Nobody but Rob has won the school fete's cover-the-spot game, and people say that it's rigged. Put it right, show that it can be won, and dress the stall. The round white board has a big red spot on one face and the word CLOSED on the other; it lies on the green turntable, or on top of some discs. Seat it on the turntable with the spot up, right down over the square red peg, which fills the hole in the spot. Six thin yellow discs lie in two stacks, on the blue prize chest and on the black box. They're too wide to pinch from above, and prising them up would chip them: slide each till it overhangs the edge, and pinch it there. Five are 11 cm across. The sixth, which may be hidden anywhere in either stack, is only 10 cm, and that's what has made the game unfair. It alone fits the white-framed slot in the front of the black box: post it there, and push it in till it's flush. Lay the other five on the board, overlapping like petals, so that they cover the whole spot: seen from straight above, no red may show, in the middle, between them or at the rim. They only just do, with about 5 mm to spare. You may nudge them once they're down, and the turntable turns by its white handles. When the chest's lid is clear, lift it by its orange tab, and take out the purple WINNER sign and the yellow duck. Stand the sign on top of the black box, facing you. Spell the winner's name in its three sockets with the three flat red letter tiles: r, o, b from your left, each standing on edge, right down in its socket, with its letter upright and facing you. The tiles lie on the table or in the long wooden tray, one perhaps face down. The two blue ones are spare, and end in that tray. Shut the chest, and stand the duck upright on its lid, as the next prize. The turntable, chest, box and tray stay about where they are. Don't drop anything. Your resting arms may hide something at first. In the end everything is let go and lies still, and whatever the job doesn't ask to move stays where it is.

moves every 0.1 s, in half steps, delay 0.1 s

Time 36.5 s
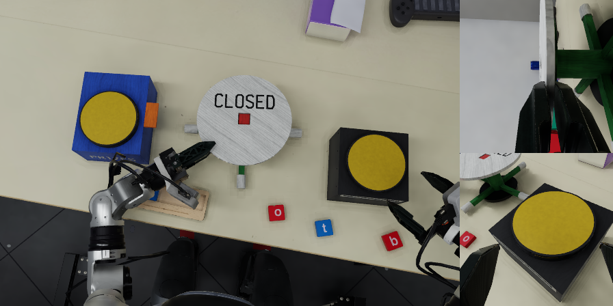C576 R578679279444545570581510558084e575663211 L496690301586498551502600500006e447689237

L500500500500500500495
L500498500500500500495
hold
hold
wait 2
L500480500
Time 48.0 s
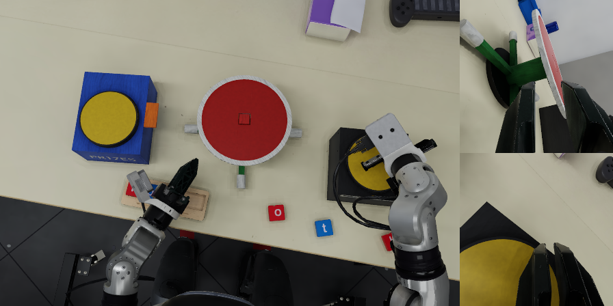C576 R572683307498567574579455542004e572661231 L485686294550509586537408488022e451690210

R509524539499508482500 L471492509516498546495
R509508519500504490500 L468492514514502546495
R505496507 L467488522510506547495
R499490508 L462488527508508545500
R499490508 L461486533506510546500
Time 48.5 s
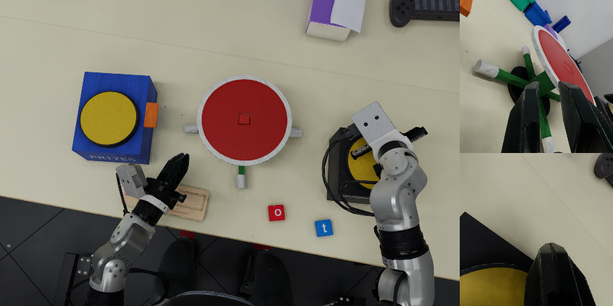C576 R573688312507569572576450540000e569662236 L481685296548514586562425478017e445689213

R499488508 L460484538504510544500
R499492506 L458486540504508544500
R498496502 L456486540504508544500
L455486543504506544494
L451484545506506544494
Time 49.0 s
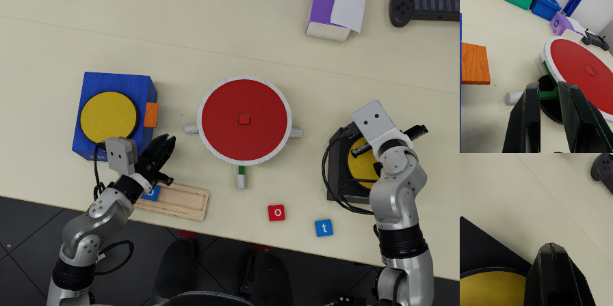C576 R573687313507568573576448540000e569662237 L475680305550528582582456465015e432683228

L451484545506506544500
L449482546506506544500
L450480548508506545500
L450482548506506544500
L448480548508506545500
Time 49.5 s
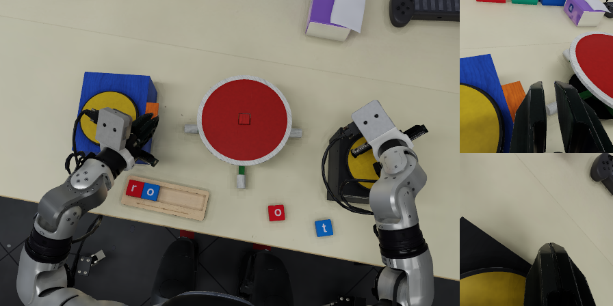C576 R573687313508568573576448540000e569662237 L468677313547539579588486454010e425671240

L448482548508506545500
L447484546508506545500
L447488546508504545500
L445494544506500546500
L445496544502496546500
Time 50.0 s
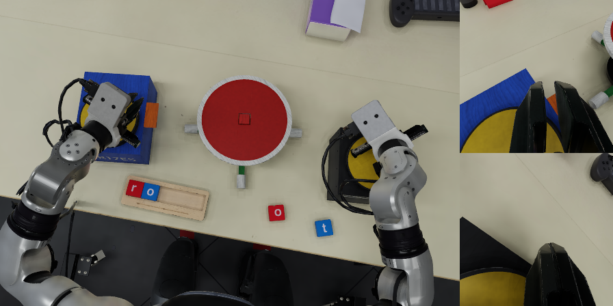C576 R572687313508568573576448540000e569662237 L461676321540551576582517446010e422660248

L441506543498490547500
L436518540494486548500
L437522536496486547490
L441518533498486543490
L456508524499488531500
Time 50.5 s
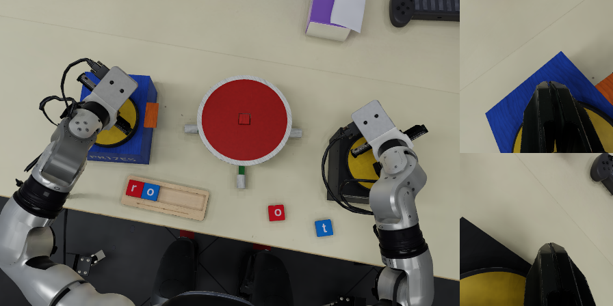C576 R573687313508568573576448540000e569662237 L454681328519564574573541445001e425653254

L463504523502490520500
L470498524504492511500
L474494527506492509500
L476490527507492507500
L478488524507492505500
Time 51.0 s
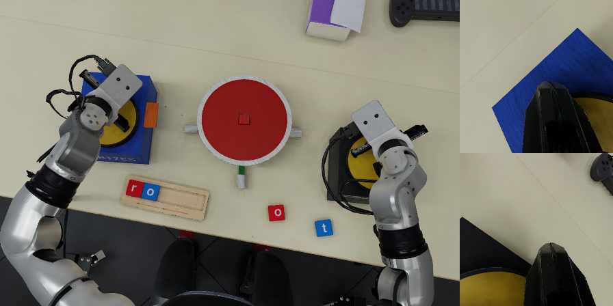C576 R573687313508567573576448540000e569662237 L450687331509569572568549445000e428653258

L478488524507494505500
L478486524507494505500
L478486522507494505500
L481484518507494503500
L482480513506494501500
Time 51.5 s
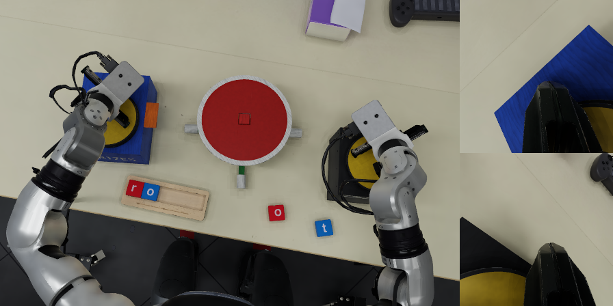C576 R573687313508567573576448540000e569662237 L449689333506569572566551446000e430654259

L484480511506494501500
L483480509506494501500
L483480509506494501500
L487480508506496499500
L489482508506496499500
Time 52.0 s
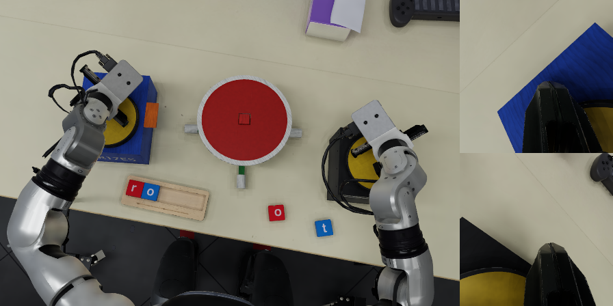C576 R573687313508567573576448540000e569662237 L448688334505569573567552447000e430654259

L495488505
L497492505
L498496502
hold
hold
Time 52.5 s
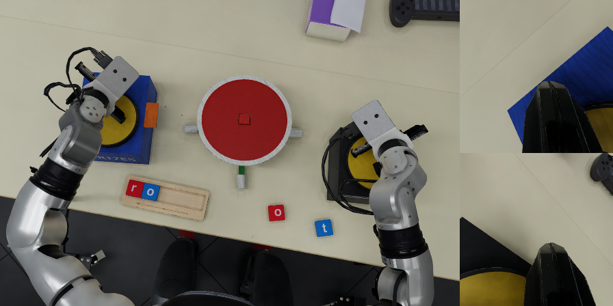C576 R573687313508567573576448540000e569662237 L447686335504567574568553449000e430653259

hold
L498510500
L496520501
L496518501
L500512500
L502506489
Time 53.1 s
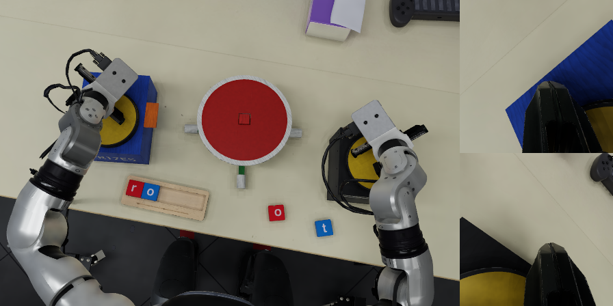C576 R573687313508567573576448540000e569662237 L446688335504567575568553449000e429654259

L500506478
L502504467
L505502462
L505504460
L505504459
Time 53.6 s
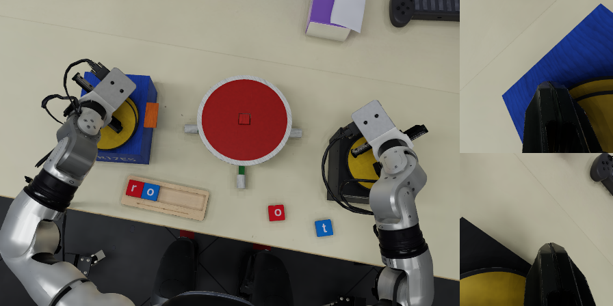C576 R573687313508567573576448540000e569662237 L445688331503566575567554450000e427654256

L505506459
L505506459
L505508471
L505508483
L505508493
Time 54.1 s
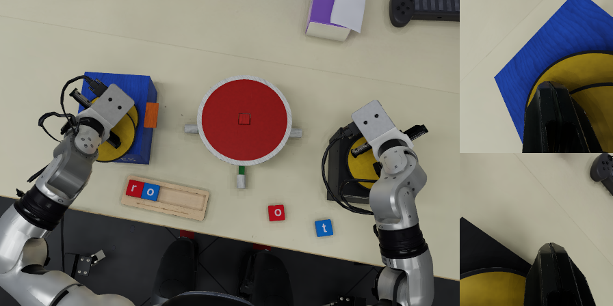C576 R573687313508567573576448540000e569662237 L445688324503565576567555450000e422654251

L503508493
L502488500503502508500
L503468504510506512500
L493466485524508520500
L483476464533508525500
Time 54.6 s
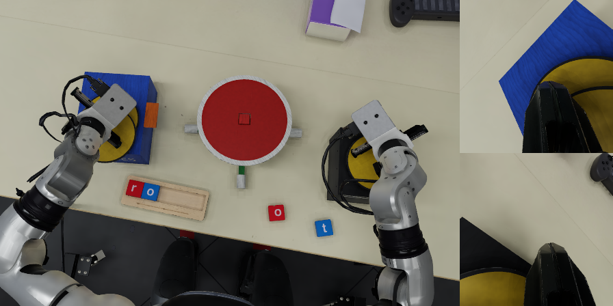C576 R573687313508567573576448540000e569662237 L445685323502563578564559451000e422653249

L487478451539510524500
L496466456542512519500
L496464456544512519500
L492462457546510520500
L492458457546512520500
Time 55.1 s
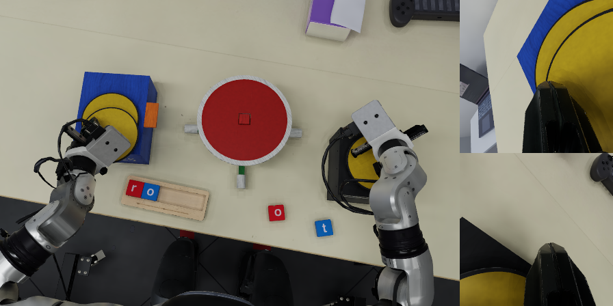C576 R573687313508567573576448540000e569662237 L439685312496543590548580464000e415650235

L493456459547512522500
L492458457547512522500
L492458457549510522500
L487466451545510522500
L489470449543510523500
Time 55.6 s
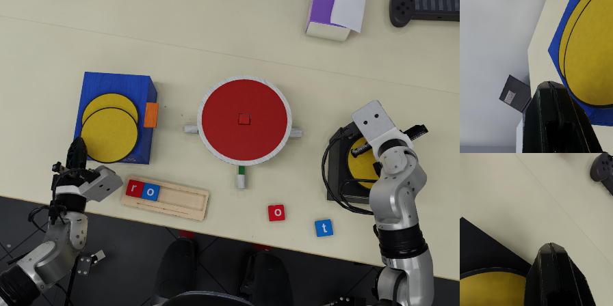C576 R573687313508567573576448540000e569662237 L435680302496516599533593486000e413647223

L485476448541510525500
L482482444541508525500
L481492440537508524500
L481496438535508524500e504504475
L490508445524508522514
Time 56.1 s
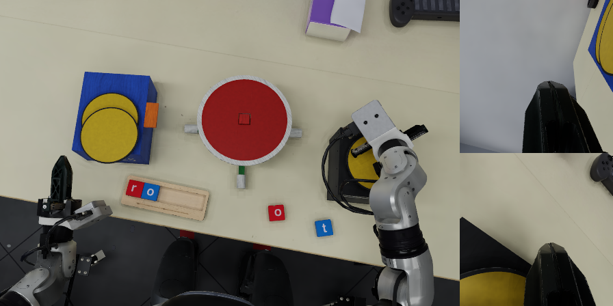C576 R573687313508567573576448540000e569662237 L431672291504479598514597520000e414648214

L497522450512506520506
L519548468490506514508
L532562484475504509500
L535566492469502506505
L525550490474500503500
